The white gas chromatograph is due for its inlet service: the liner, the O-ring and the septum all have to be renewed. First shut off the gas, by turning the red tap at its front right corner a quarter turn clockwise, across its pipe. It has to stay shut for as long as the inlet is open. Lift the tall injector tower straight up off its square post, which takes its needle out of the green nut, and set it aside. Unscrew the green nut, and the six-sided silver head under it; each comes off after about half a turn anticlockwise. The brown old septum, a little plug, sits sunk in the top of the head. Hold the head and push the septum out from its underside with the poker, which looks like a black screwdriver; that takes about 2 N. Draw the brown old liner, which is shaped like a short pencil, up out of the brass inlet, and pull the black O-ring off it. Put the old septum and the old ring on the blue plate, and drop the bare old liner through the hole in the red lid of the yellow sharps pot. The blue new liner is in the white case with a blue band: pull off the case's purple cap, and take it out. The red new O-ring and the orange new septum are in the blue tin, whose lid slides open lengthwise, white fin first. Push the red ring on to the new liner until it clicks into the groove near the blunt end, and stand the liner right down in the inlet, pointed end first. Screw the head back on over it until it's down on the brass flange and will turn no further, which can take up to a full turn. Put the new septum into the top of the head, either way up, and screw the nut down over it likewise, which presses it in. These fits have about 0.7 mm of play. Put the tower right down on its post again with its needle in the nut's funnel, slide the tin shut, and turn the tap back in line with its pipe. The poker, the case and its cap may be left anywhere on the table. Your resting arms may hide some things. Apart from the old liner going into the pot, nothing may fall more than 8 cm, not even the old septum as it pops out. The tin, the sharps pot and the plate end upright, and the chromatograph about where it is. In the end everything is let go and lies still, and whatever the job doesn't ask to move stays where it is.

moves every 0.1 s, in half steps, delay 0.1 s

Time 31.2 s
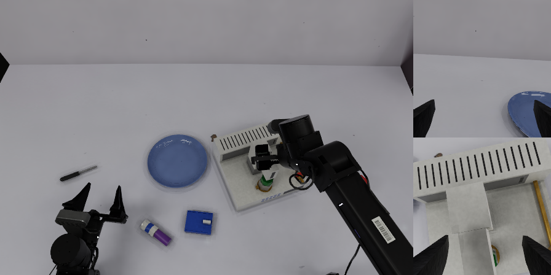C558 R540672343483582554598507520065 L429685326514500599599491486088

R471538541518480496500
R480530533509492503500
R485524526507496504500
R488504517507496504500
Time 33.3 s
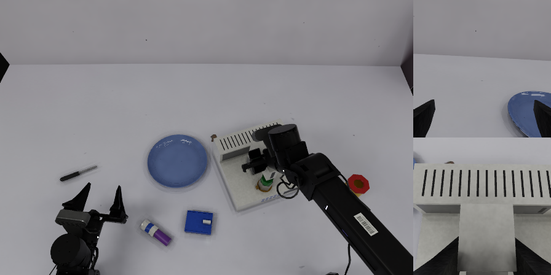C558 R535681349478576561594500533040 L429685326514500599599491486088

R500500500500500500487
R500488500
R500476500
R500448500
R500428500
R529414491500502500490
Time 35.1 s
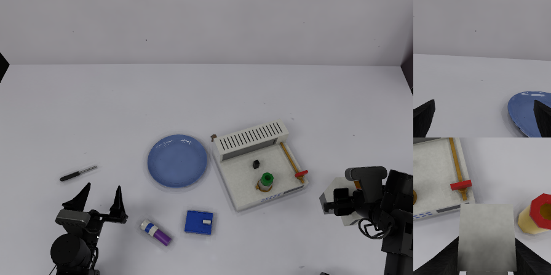C558 R581672314495579561600501507040 L429685326514500599599491486088

R510564472509502499490
R502550488509500499490
R502542494509498499490
R499530502507498498490
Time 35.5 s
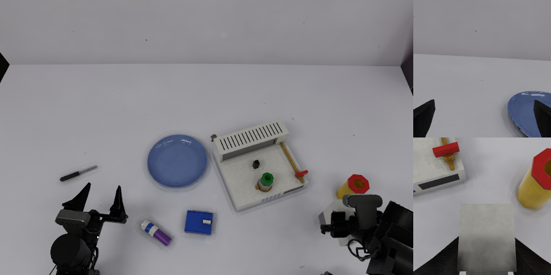C558 R584687307498579562600501503040 L429685326514500599599491486088

R498524506507498498490
R499516508506498500490
R502512507
R500500506504498499531
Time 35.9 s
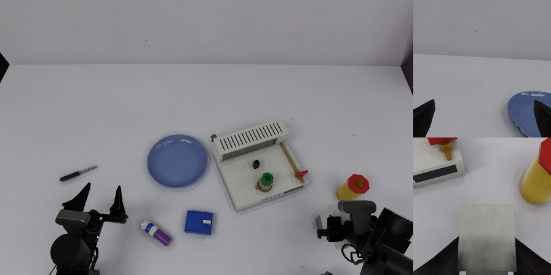C558 R584692307498578563600500503040 L429685326514500599599491486088

R498498506504498499531
R497498501502498501521
hold
R496500499
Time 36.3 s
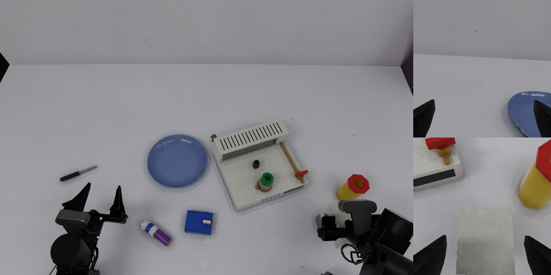C558 R584692307498576565600500503069 L429685326514500599599491486088

hold
hold
hold
hold
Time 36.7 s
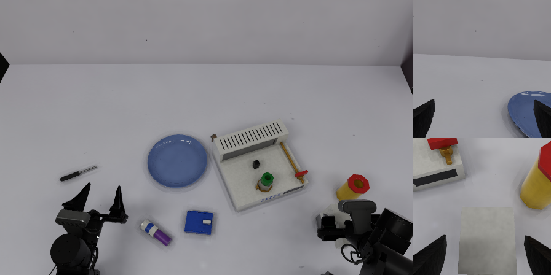C558 R584692307497576565600500504069 L429685326514500599599491486088

hold
hold
R500484494
R500470487
R498444482495506509500
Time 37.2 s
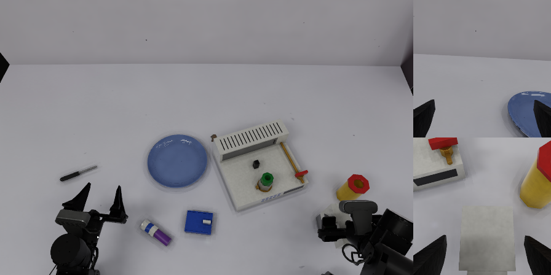C558 R584690307497576565600500504069 L429685326514500599599491486088

R493428478487510519500
R478438509471528541483
R466456537456546561483
R457478559441566560490
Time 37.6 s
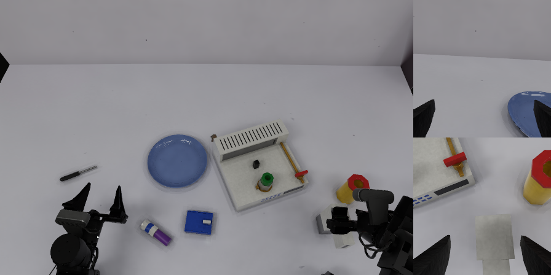C558 R581677307489582557598517494058 L429685326514500599599491486088

R447488569436576552500
R429504571436580533500
R419516572437582519500
R407532561444580502500
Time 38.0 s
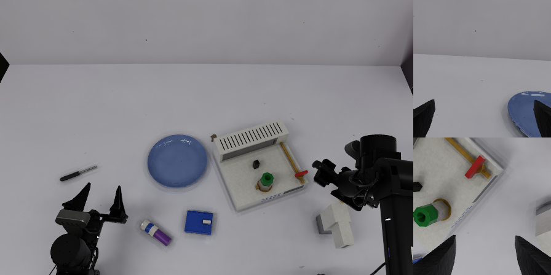C558 R568675322480594527578532447052 L429685326514500599599491486088

R404540554452576492500
R407548538463568483500
R413552527472562478500
R442542514482548479500
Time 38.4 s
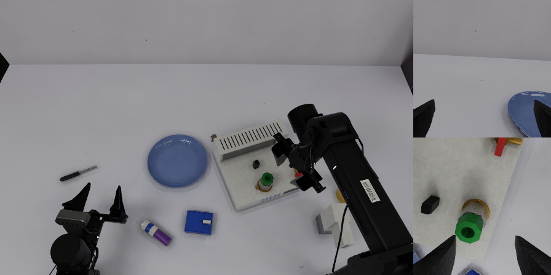C558 R547682333489599506550511414052 L429685326514500599599491486088

R466530507489534482500
R492516504496520486500
R504510499497508490500
R509506499498504493500
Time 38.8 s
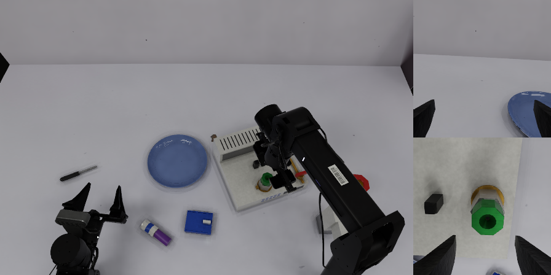C558 R539686334496600501535503406052 L429685326514500599599491486088

R511506499498502493500
R511506499498502493500
R511506499498502493500
R509504499498502495500
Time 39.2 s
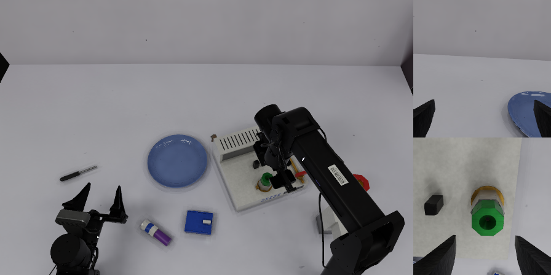C558 R539687335497600501534502406052 L429685326514500599599491486088

R505504498
hold
hold
hold
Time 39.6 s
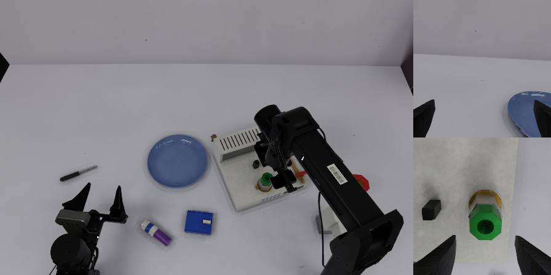C558 R540687334498600501534501406052 L429685326514500599599491486088

R500510500
R502520501
R501534504
R500542506502502501500
R497534508
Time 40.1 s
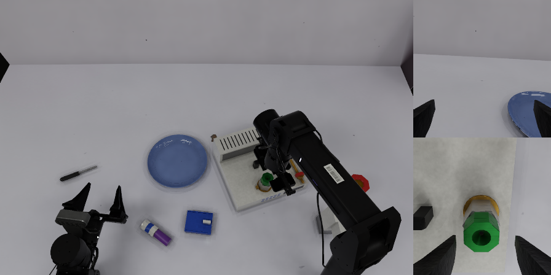C558 R541693334500600498533498406052 L429685326514500599599491486088

R497524508
R498512506506500502468
R498502506504500501468
R498496506504500501481
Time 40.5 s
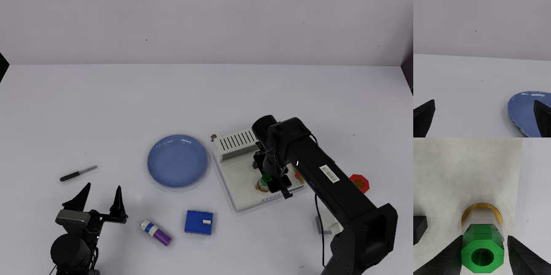C558 R540697334500600499533499406036 L429685326514500599599491486088

R500494500502500501489
R500494500502500501489
R500496500502500501489
R500496500502486501490
R499496502502472501490
R500496500502438501490
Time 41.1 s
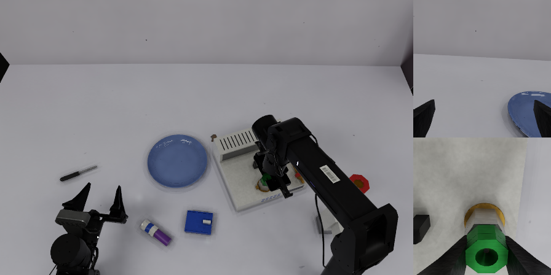C558 R540697334499600500537500407032 L429685326514500599599491486088

R500494500502410501490
R500494500501390498490
R500494500501382498490
R500494500500378500490
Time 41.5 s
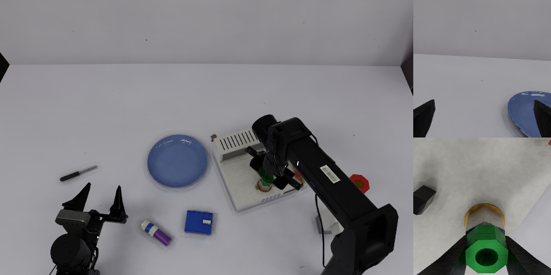C558 R541697334500600500580500439032 L429685326514500599599491486088

R498494499500376500490
R497494501500376500490
R497494501500376500490
R498494499500376500490
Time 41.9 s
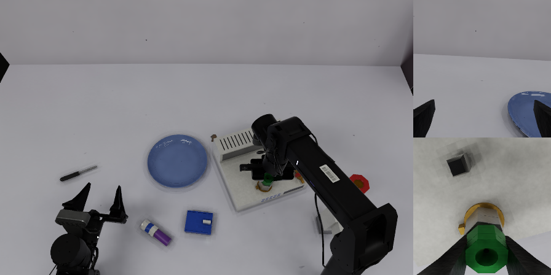C558 R541697334500600499599500510032 L429685326514500599599491486088

R497494501502376501490
R496494501502376501490
R496494501501376503490
R496494501499376502490
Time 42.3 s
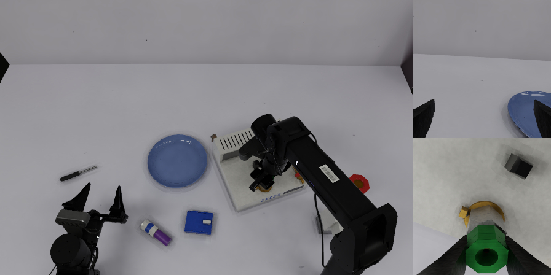C558 R541697334501600500565500576032 L429685326514500599599491486088

R496494501499376502490
R496494501499376502490
R496494499499376502490
R494490498499414502490
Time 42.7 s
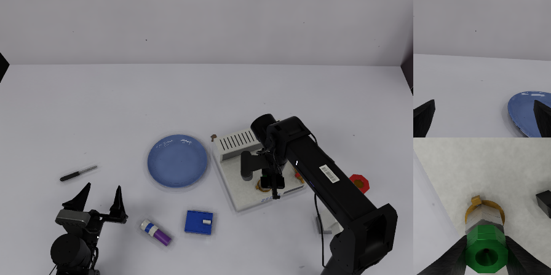C558 R541696335501600500495500600032 L429685326514500599599491486088

R494484498499450502490
R494486498501478503490
R497488497501490504490
R496488499
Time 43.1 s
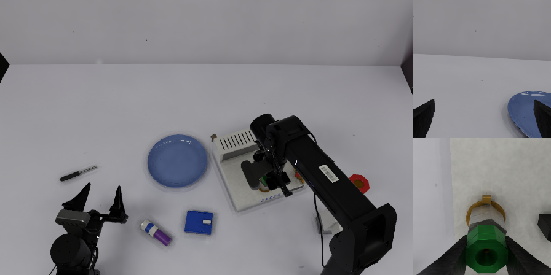C558 R541696335502600500465501594032 L429685326514500599599491486088

R496488499
R496490499
R494500498
R492500497
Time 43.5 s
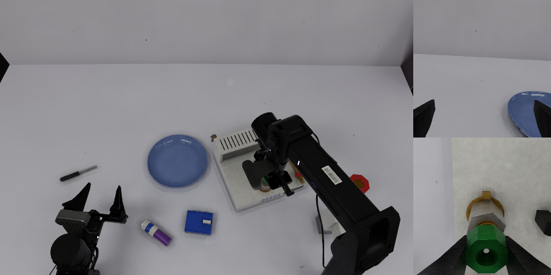C558 R542694335501600501464499593032 L429685326514500599599491486088

R494500498
hold
hold
hold
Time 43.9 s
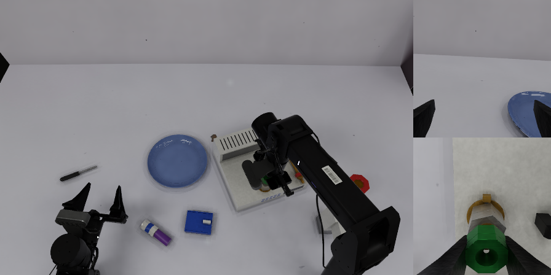C558 R541694334500600500464500593032 L429685326514500599599491486088

hold
R500488500
R500478500
R489472507498534499490
R478472514496568499490
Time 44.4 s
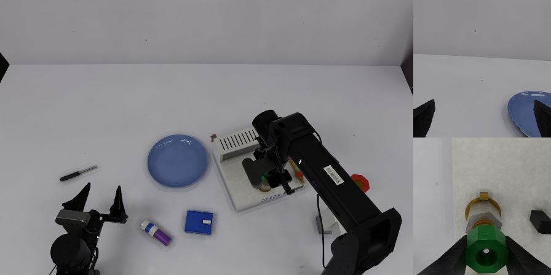C558 R541691335499600501466498594032 L429685326514500599599491486088

R469486517496600501490
R463496515496614501490
R459508516497620501490
R457514515497622501490
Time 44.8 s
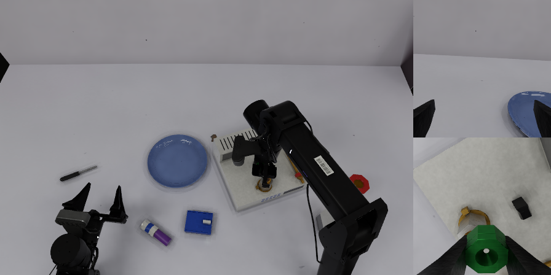C558 R535688339499600501524500597032 L429685326514500599599491486088

R456524517497622501490
R456530517498622499490
R456538519500622500490
R453544520502622501490
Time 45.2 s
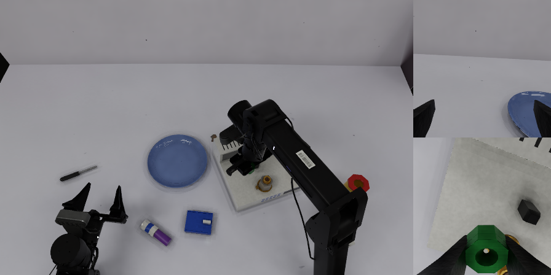C558 R526692341499600498584501555032 L429685326514500599599491486088

R466548518503592499490
R480550514503562499490
R492544510503530499490
R497538509503512499490
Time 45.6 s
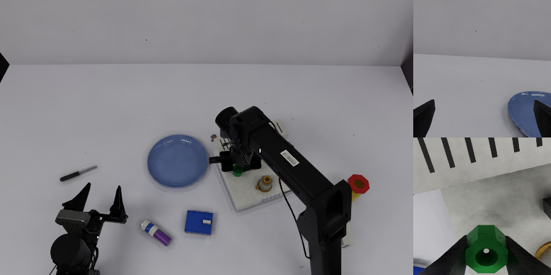C558 R520700342498600498600502508032 L429685326514500599599491486088

R499530508503504497490
R501524509
R502516507503502497519
R502510507503502497519
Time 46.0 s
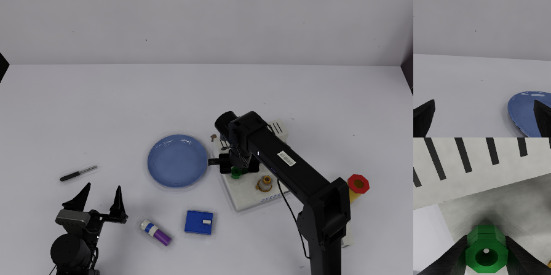C558 R519705342498600498600502505034 L429685326514500599599491486088

R502506505503502497513
R504506506
R504506506
R502504505
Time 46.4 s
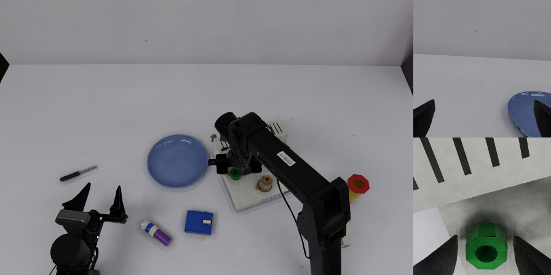C558 R519705343498600499600502504049 L429685326514500599599491486088

R502502505
R503502503
hold
hold
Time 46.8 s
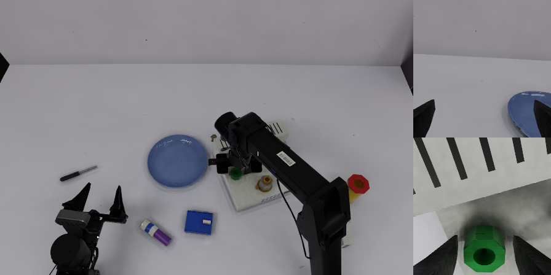C558 R520706343499600500600501504049 L429685326514500599599491486088

hold
hold
R500486500 L493504502493500508460
R500470500 L487506506488500517460
R513444494498526499500 L474514514470506538460
